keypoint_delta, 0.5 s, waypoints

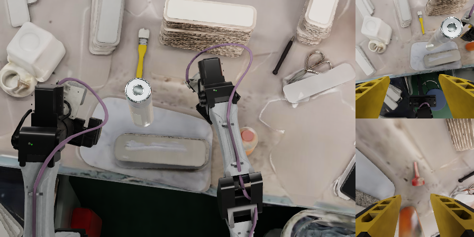R 132 1397 482, 15 96 25, 71 -28 64, 55. L -232 1178 366, 10 88 46, 97 2 -25, 94. Camera 1476, 1 95 30, 100 -1 0

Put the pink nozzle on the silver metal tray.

R490521515513500497494499502
